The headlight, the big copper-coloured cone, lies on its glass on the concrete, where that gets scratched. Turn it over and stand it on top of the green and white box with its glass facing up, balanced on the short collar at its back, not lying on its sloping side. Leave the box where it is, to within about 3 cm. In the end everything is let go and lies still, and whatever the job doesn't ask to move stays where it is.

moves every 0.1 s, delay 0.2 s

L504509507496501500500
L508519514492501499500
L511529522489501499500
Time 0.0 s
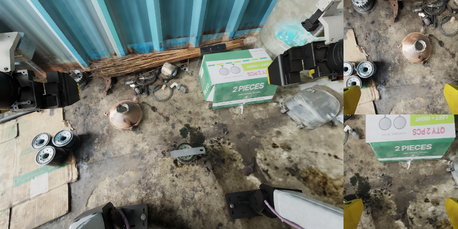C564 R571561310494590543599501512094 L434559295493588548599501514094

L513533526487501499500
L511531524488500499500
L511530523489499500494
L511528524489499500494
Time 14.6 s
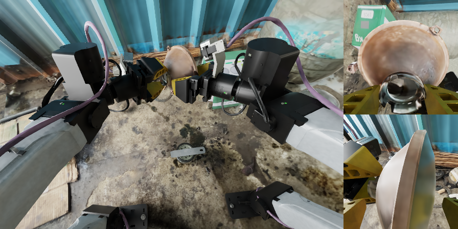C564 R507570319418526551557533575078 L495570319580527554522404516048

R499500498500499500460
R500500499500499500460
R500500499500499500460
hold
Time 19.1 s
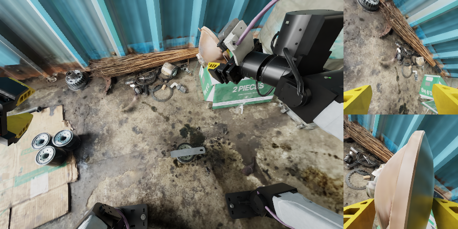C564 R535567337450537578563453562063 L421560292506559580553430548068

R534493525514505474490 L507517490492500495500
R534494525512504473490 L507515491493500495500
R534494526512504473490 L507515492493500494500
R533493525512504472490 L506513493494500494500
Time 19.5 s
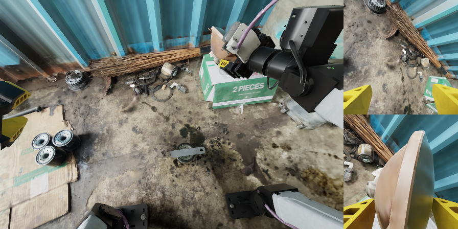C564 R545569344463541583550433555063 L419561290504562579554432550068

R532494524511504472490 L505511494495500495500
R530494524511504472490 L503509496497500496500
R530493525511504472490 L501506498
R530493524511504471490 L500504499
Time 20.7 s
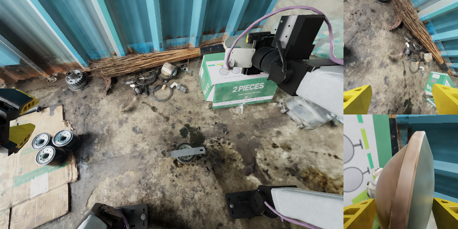C564 R565581358497546589493412546063 L421565288508566575550433554068

R509506506504503499490 L500498501
R509504506504503500490 L500498501
R508502507505503500490 L500498501
R507502506505503500490 L500498501
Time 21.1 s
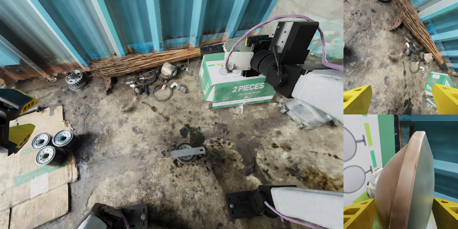C564 R566584358498546589491412546063 L421565288507566575550433554068

R506501505505502501490
R506499505504502501490
R506496505504502501490
R505495505504503501490
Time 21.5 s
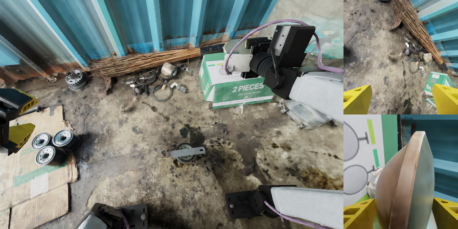C564 R567586359499546589491411545063 L421565288508566575550432554068

R504495505505502501490
R504494505505502501490
R504495504504502501490
R503497502502502501490
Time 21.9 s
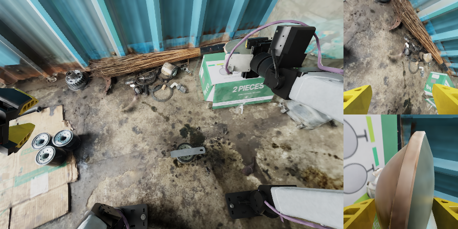C564 R568586359499545590491411544063 L421565288508565575550432554068

hold
hold
R501502499
R501502499
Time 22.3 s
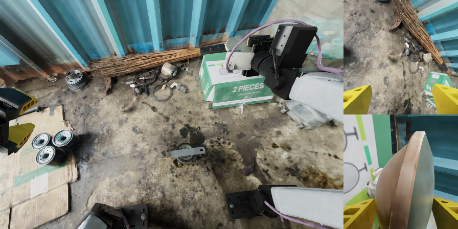C564 R568585360500542591492409542063 L421565288508565575550432554068

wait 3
R500504499
R500507498
R500507498
R500507499
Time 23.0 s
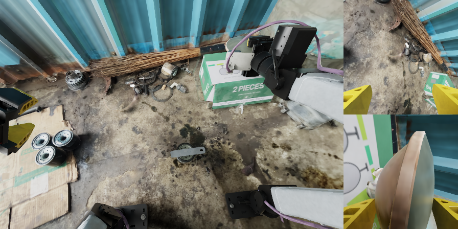C564 R569585360500542591492410542063 L421564288508565575550432554068

R500506500
R500504500
R500505500
R500506500
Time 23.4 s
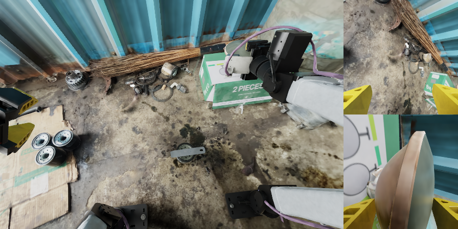C564 R569588359500543590492410543063 L421564288508565575550432554068

R499507499
R499510498
R499513498
R499514497
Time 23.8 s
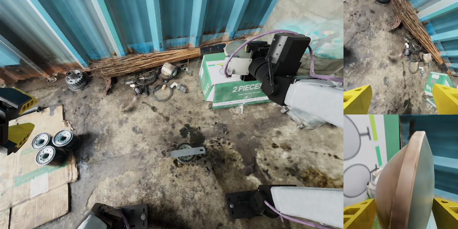C564 R569589359500541591492409541063 L421564288507565575550432554068

R500500500500500500490
hold
hold
hold
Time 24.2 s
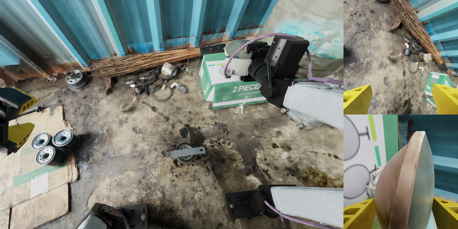C564 R569589359500539592492408539063 L421564288507565575550432554068

R500500500500500500514
R500500500500500500514
R500500500500500500513
R500506498
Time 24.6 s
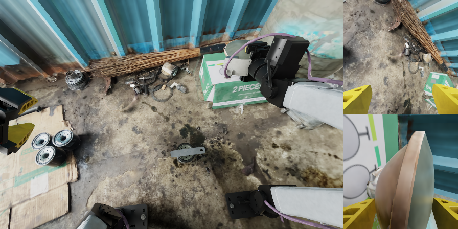C564 R569588360500538593492408538069 L421564288507565575550432554068

R499507498496500500500
R499507498496500500500
R499504490497500500500
R499500483
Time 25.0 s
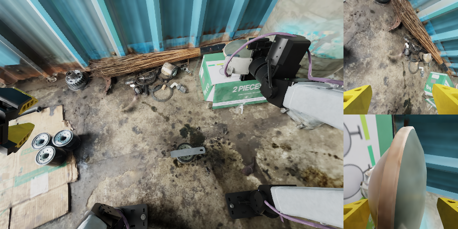C564 R569587360500537593493407536076 L421564288507565575550432554068

R499493470
R499489459
R498492462497500500500
R498493460495500500500
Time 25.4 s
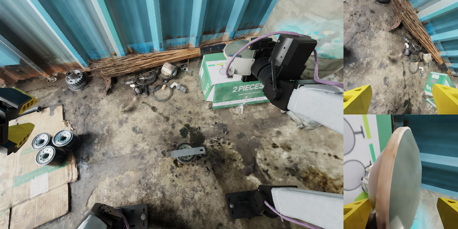C564 R569584355500536593493407536076 L421564288507565575550432554068

R498496457493500500500
R498497450492499500500
R498497447491499500500
R497507454489499500500
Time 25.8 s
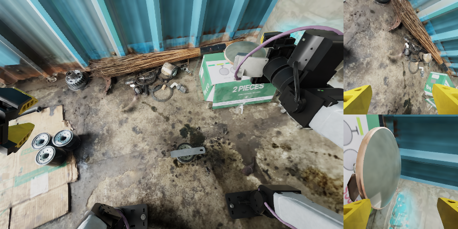C564 R569572344501530595493405530076 L421564288507565575550432554068

R497517461486499500500
R497527476485499500500
R498530486486499500500
R498527493489499500500
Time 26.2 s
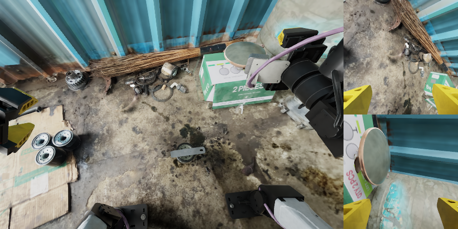C564 R569563331501529596493404529076 L421564288507565575550432554068

R497522496491499500500
R497519497493499500500
R497518497493499500500
R499516498494500500500
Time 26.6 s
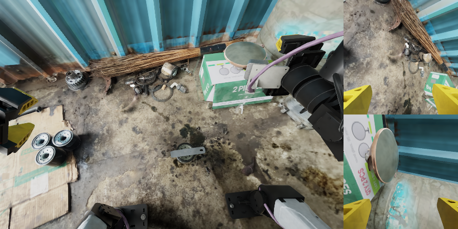C564 R569566329501534594493406534076 L421564288507565575550432554068

R499513498495500500500
R499510499497500500500
R499506499
R499504500
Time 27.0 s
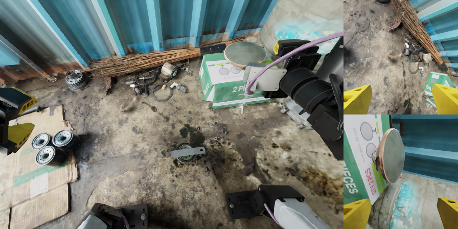C564 R569568328501538593493408538076 L421564288507565575550432554068

R500503500
hold
hold
hold
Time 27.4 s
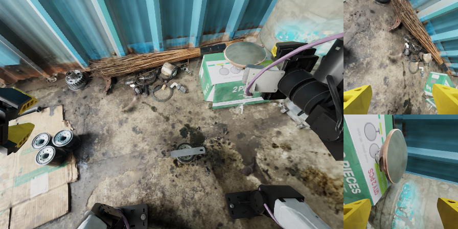C564 R569570328501539592493408539076 L421564288507565575550432554068

R500498501
R500498501
hold
hold
R500498501
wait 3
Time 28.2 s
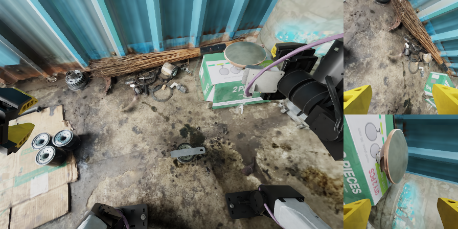C564 R569570328501539592493408539076 L421564288507565575550432554068

hold
hold
hold
hold
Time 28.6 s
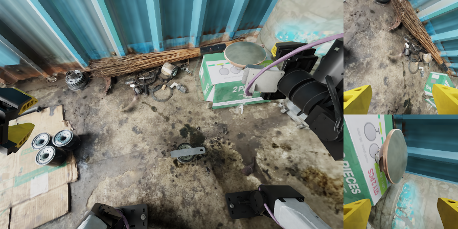C564 R569570328501539592493408539076 L421564288507565575550432554068

hold
hold
hold
hold
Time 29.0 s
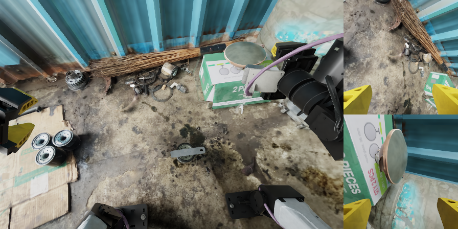C564 R569570328501539592493408539076 L421564288507565575550432554068

hold
hold
hold
hold
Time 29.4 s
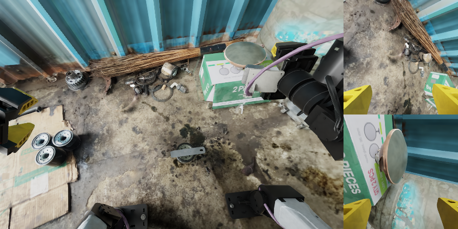C564 R569570328501539592493408539076 L421564288507565575550432554068

done
